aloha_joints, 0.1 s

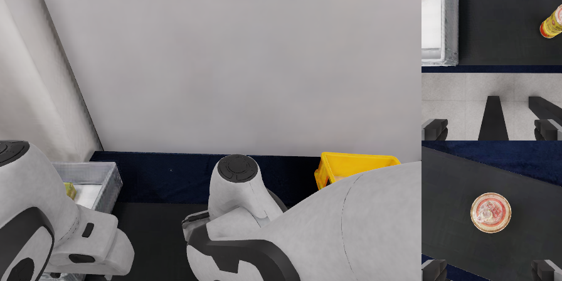R joints 17 11 10 -133 -6 154 57, 495 -1 177, 16 7 -99, 32 -95 -1, 75. L joints 0 -38 0 -158 1 120 45, 331 251 308, 0 1 -100, 0 -100 -1, 78. Camera 149 10 762, 77 4 -64, 4 -100 -1
[-0.001, -0.668, 0.004, -2.766, 0.016, 2.097, 0.778, 1.00, 0.289, 0.195, 0.178, -2.328, -0.097, 2.694, 0.999, 0.96]

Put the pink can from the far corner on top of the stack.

done
